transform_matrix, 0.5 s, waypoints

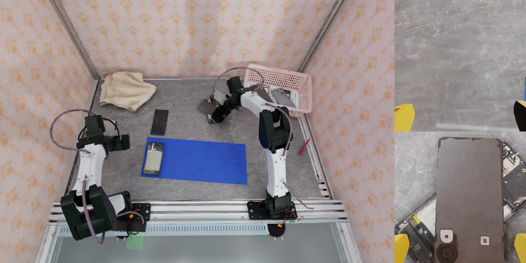R 490 -106 36, 26 45 -86, 85 -52 -2, 93. L 270 365 109, 48 4 -87, 9 -100 0, 86. Camera -166 27 945, 50 -2 -86, -1 -100 2
right matrix: 0.455 0.853 0.256 0.490 0.724 -0.522 0.451 -0.106 0.518 -0.020 -0.855 0.036; gripper: 0.093
left matrix: 0.870 0.085 0.485 0.270 0.076 -0.996 0.038 0.365 0.486 0.004 -0.874 0.109; gripper: 0.086

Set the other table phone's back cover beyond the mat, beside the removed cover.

right matrix: 0.462 0.844 0.271 0.495 0.716 -0.536 0.447 -0.113 0.523 -0.012 -0.852 0.039
left matrix: 0.871 0.085 0.485 0.270 0.076 -0.996 0.038 0.365 0.486 0.004 -0.874 0.109; gripper: 0.085
